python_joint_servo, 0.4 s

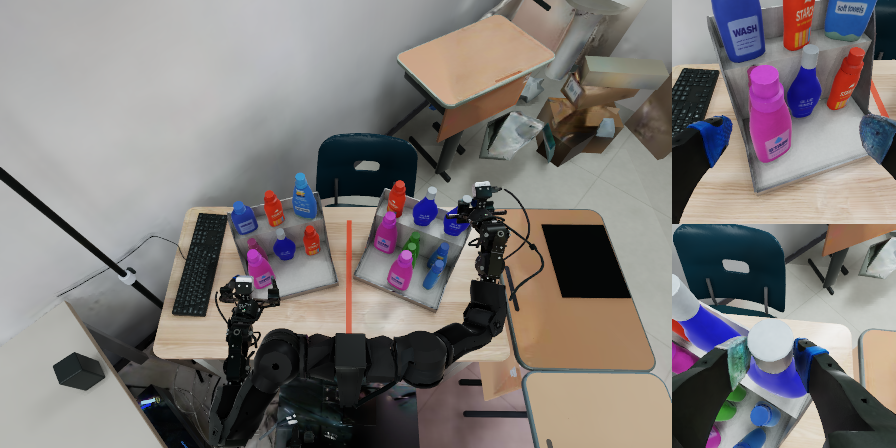R joints 54 52 -17 65 56 14 -57, 472 -337 377, 85 10 -52, 11 -99 0, 29. L joints 50 -32 -37 131 -46 -3 22, 255 275 288, 94 -1 -34, -1 -100 -1, 92. Camera -180 11 1345, 51 3 -86, 3 -100 -2
right.servo_j([0.948, 0.907, -0.301, 1.141, 0.979, 0.251, -0.987])
right.gripper.move(0.029)
left.servo_j([0.868, -0.555, -0.645, 2.293, -0.810, -0.052, 0.376])
left.gripper.move(0.092)

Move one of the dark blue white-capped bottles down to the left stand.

right.servo_j([0.936, 0.912, -0.291, 1.157, 0.986, 0.245, -0.965])
right.gripper.move(0.000)
